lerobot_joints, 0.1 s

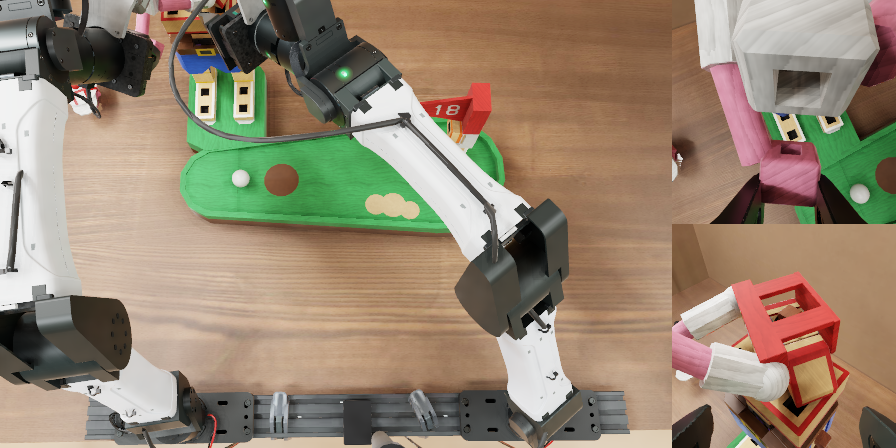R joints 38 125 121 -18 -5 -1, 499 158 300, 67 63 -38, 68 -73 -3, 70. L joints 7 103 110 -65 16 25, 443 266 279, 54 -21 -81, -36 -93 0, 25. Camera 32 22 907, 28 1 -96, -1 -100 -1
{"right_j1.pos": 38.2, "right_j2.pos": 125.3, "right_j3.pos": 121.2, "right_j4.pos": -18.4, "right_j5.pos": -4.7, "right_j6.pos": -1.0, "right_grip.pos": 71, "left_j1.pos": 7.2, "left_j2.pos": 102.9, "left_j3.pos": 110.3, "left_j4.pos": -65.5, "left_j5.pos": 16.1, "left_j6.pos": 24.8, "left_grip.pos": 25}

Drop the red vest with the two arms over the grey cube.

{"right_j1.pos": 38.2, "right_j2.pos": 125.3, "right_j3.pos": 121.2, "right_j4.pos": -18.4, "right_j5.pos": -4.7, "right_j6.pos": -1.0, "right_grip.pos": 71, "left_j1.pos": 6.6, "left_j2.pos": 104.5, "left_j3.pos": 113.0, "left_j4.pos": -68.5, "left_j5.pos": 14.1, "left_j6.pos": 25.1, "left_grip.pos": 12}
